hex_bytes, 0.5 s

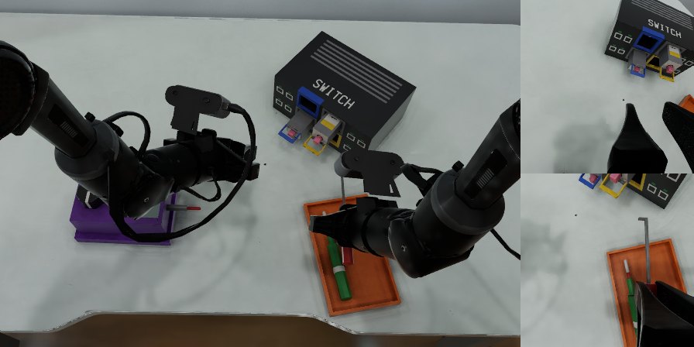R 129 633 267, -16 87 47, 98 19 0, 13. L -26 601 366, 51 64 57, 85 -28 -45, 34. Camera 707, 1 88 48, 100 -1 0

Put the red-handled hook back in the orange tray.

7349047E477877F632FFF7FA80B7F97FA8087F8A7E
